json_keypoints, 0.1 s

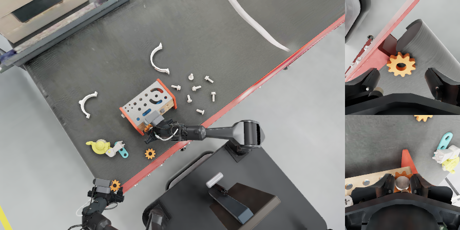R 332 30 130, 48 31 -82, -8 95 31, 25. L 246 362 43, 22 -24 -95, 75 66 1, 71. Camera 165 47 1021, 18 -15 -97, -64 -77 1
{"right": {"points": [275.2, -6.7, 228.7, 334.3, 8.9, 123.0, 330.6, 51.6, 136.9]}, "left": {"points": [219.8, 391.0, 157.0, 280.1, 392.5, 43.7, 212.1, 332.3, 43.1]}}

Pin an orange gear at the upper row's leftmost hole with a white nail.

{"right": {"points": [277.3, -6.7, 227.4, 335.3, 20.8, 125.5, 333.7, 39.7, 131.7]}, "left": {"points": [219.9, 391.0, 157.1, 280.8, 393.1, 43.9, 211.7, 331.8, 43.3]}}
